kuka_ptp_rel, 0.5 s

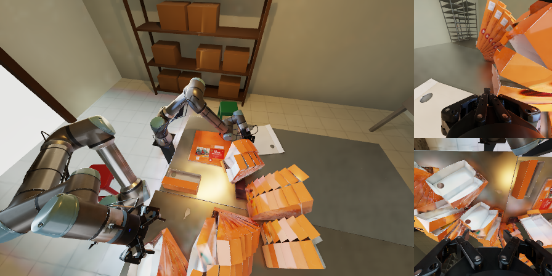R joints 45 -128 111 -95 -69 -41, 374 -360 427, 50 1 -87, -1 100 1, 88. L joints 95 -44 92 -177 -133 -139, 772 330 88, 52 -64 -57, -78 -63 0, 1. Camera 543 -343 1016, -13 59 -79, 98 21 0

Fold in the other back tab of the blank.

L: PTP_REL {A1 -0.65, A2 -0.91, A3 2.18, A4 -1.71, A5 0.41, A6 -0.68}
L: GRIP(0.3)
